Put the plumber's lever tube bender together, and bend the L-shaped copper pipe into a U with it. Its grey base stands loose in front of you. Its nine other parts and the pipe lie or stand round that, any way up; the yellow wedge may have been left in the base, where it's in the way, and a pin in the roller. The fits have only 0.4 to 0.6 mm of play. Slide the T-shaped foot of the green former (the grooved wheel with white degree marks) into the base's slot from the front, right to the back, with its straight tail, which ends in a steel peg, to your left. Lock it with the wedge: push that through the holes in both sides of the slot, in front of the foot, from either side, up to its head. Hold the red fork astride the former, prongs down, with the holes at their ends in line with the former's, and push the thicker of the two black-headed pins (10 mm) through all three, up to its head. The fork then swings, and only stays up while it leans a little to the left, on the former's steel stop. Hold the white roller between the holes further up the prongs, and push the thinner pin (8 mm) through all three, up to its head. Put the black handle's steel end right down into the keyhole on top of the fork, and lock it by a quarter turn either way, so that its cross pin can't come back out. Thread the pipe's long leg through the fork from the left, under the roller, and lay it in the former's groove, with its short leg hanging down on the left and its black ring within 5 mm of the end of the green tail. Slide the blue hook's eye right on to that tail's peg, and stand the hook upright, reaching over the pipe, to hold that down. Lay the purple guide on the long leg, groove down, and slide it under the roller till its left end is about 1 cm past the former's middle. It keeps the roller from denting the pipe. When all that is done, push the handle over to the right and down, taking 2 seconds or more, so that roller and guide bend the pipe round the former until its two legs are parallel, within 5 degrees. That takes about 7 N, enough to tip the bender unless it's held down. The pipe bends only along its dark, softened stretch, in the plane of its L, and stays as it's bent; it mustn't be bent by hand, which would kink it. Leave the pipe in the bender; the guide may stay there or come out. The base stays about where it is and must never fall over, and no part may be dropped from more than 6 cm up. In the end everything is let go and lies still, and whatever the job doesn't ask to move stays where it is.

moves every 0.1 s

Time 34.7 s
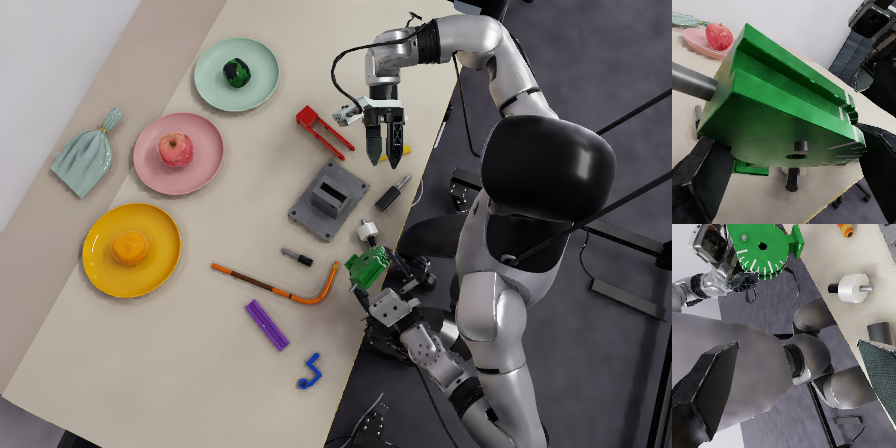C573 R522704342503546411470585543080e557668381 L514712303447506585577461551071e563690232

L493500532501497482490
L495504539498497483490
L497508539496497483490
L500508532496498486490
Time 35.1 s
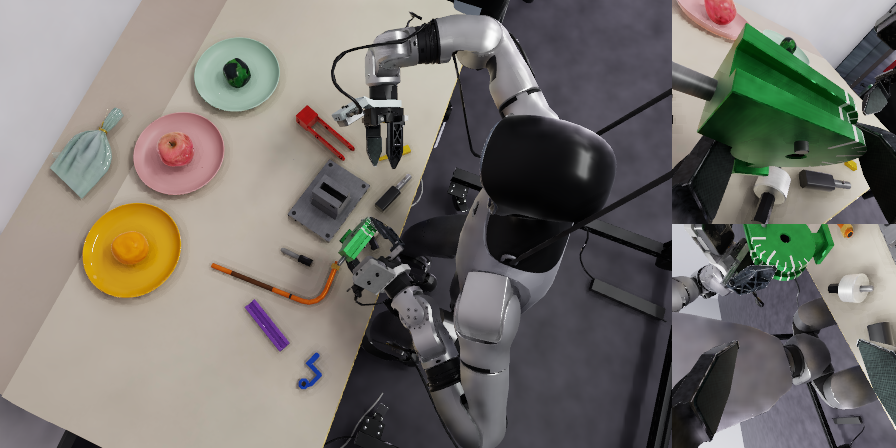C573 R522704342503546411470585543081e557668381 L510713315445518581564446555071e553701236

L500508529496498488490
L499508525496498489490
L498505524497498491490
L497507518496498492490
